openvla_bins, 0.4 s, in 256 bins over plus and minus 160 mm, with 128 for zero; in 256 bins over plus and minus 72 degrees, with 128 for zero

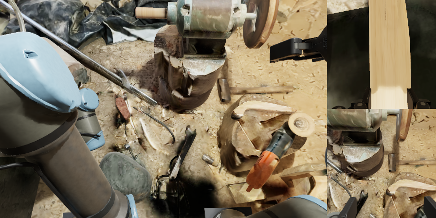R 278 -111 426, -2 -6 100, 100 -3 1, 88. L -498 62 751, -84 32 44, -1 80 -60, 49. Camera 947, 1 -44 -90

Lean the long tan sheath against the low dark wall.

128 128 128 128 128 128 255 128 129 130 128 128 128 26
